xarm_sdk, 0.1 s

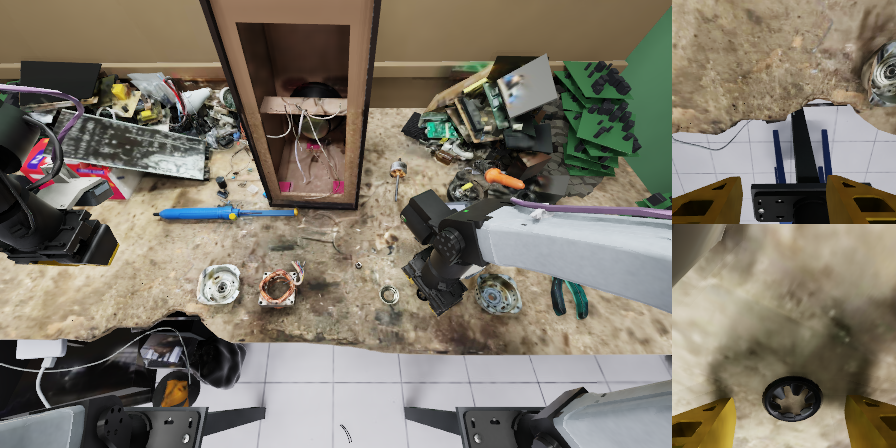R 232 -184 14, -1 -1 -100, -86 -50 1, 49. L 228 356 181, -1 0 -100, 0 -100 0, 37. Camera 52 -8 556, 53 0 -85, 0 -100 0
right.set_servo_cartesian([232.3, -183.6, 13.7, 179.6, -0.1, -59.8])
right.set_gripper_position(450)
left.set_servo_cartesian([228.2, 356.4, 180.6, 179.9, 0.4, 0.2])
left.set_gripper_position(342)

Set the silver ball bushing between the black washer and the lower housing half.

right.set_servo_cartesian([231.3, -184.2, 22.3, 179.2, -0.1, -59.8])
right.set_gripper_position(455)
